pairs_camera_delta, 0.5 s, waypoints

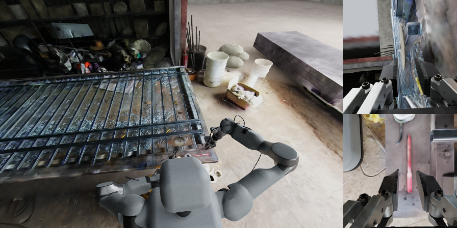R 286 285 1134, -31 69 66, -9 -71 70, 24. L 39 317 1190, 42 -59 69, 0 76 65, 22. Camera 1153, -3 -70 -71

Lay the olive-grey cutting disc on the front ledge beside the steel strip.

R: position x=-1 y=-1 z=+0 rotation rx=+0.1 ry=-0.2 rz=+0.0 grip=+1 | L: position x=+12 y=-20 z=+25 rotation rx=+0.2 ry=+0.0 rz=+0.0 grip=-1
